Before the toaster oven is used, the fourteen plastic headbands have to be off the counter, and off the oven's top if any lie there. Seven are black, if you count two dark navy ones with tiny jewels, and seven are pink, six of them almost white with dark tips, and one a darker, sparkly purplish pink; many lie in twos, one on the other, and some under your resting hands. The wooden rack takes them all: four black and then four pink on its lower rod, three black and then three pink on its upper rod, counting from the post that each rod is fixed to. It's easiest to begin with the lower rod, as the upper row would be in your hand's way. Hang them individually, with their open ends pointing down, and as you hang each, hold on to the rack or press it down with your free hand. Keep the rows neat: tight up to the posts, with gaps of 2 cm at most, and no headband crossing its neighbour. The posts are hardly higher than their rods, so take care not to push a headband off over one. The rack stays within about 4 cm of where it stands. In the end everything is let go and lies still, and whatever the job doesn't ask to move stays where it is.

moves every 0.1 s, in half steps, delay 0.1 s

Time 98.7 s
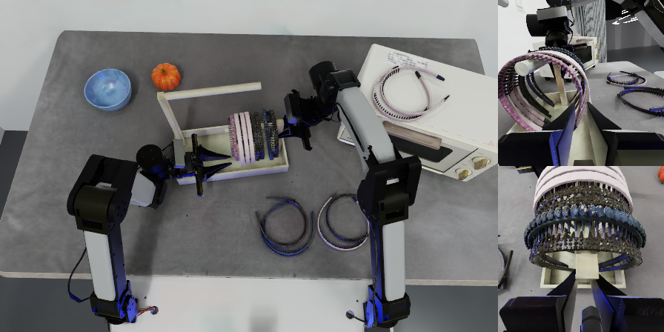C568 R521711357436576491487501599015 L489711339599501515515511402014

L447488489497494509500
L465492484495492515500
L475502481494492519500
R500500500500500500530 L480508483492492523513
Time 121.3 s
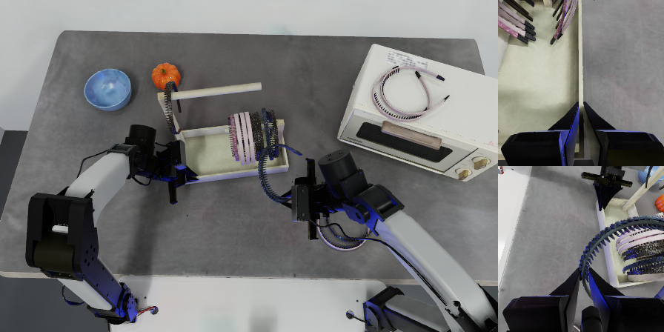C568 R520692309434572521503475597011 L466726332564577508514499401005

R453398590494524570490
R458408587492516561490
R461416586492512554490
R463430585493508546490
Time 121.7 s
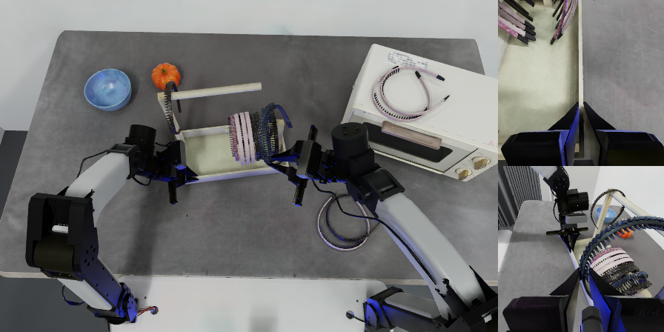C568 R511676326415543529526487596011 L466726332564577508514499401005

R463440585494504542490
R456452576494498538490
R447460564490494535490
R429470542490488530490
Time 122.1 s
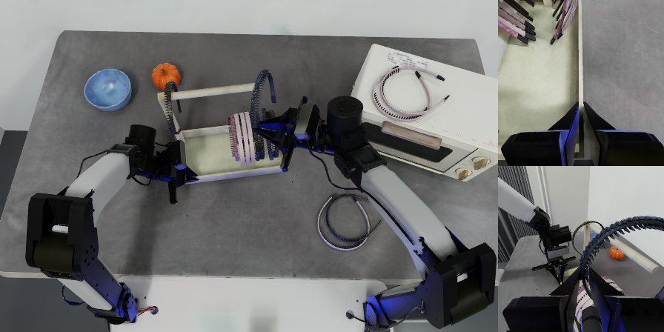C568 R504667341407522529530500595011 L466726332564577508514499401005

R417478523489484528490
R410500497488482523490
R412518479485482518490
R417530478485482514490
